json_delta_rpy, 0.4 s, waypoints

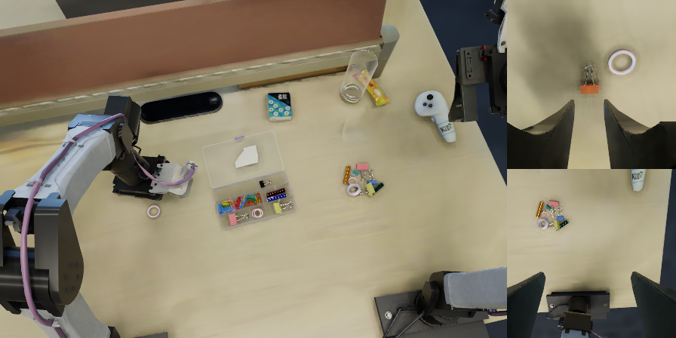R 272 -359 317, 44 -1 -90, -3 -100 0, 87. L 330 233 43, -10 -22 -97, -94 34 2, 29. Camera 3 43 868, 38 -6 -92, -16 -99 0

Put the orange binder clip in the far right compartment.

{"right": {"position": {"x": 0.2, "y": 0.0, "z": 0.1}, "rotation": {"roll": 0.0, "pitch": -0.1, "yaw": 0.0}}, "left": {"position": {"x": -1.0, "y": 0.4, "z": -28.2}, "rotation": {"roll": -0.4, "pitch": 0.3, "yaw": 0.3}}}
